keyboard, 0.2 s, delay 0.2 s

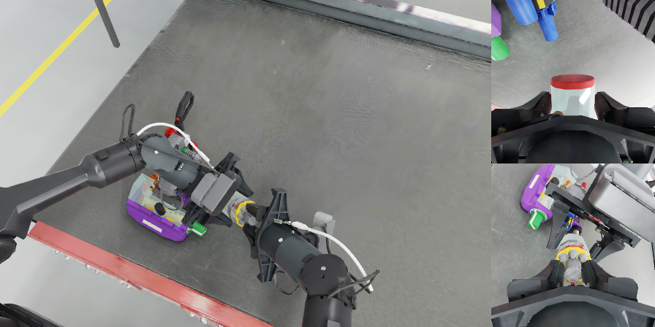R 13 612 229, -44 62 65, 14 -66 73, 20. L -20 660 277, 65 75 -14, 57 -36 74, 52. Camera 760, 0 87 49, 100 0 0

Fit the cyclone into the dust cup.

R> a1 f1 w3 x19 L> s1 x41
